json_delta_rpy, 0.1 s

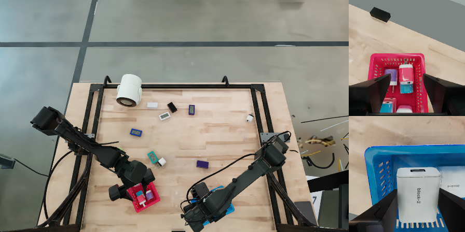R -265 -113 68, 0 0 -100, 39 -92 0, 37. L -225 170 89, -56 -28 -78, -45 89 0, 53. Camera -292 21 1027, 43 0 -91, 0 -100 0

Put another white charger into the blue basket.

{"right": {"position": {"x": 0.1, "y": -0.1, "z": -4.7}, "grip": 0.00}, "left": {"grip": 0.68}}
